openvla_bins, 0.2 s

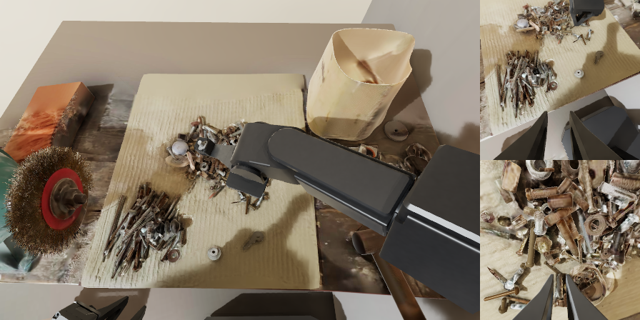R 22 30 524, -1 26 97, 35 -90 25, 13. L -138 190 318, 27 -28 92, 92 37 -15, 24. Camera 507, 1 -42 -91

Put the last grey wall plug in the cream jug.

128 129 128 127 127 129 32 128 128 128 128 128 128 60
